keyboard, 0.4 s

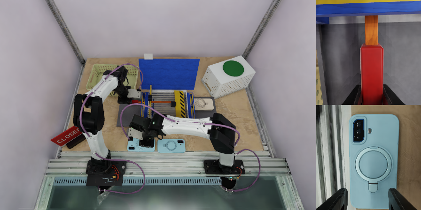R -85 861 278, -32 95 0, 2 1 100, 38. L -170 869 519, 25 97 1, -3 2 -100, 16. Camera 949, -1 87 50, 100 1 0

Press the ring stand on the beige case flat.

R> d34 r33 q1 x1 L> a42 r7 w1 j1 x16
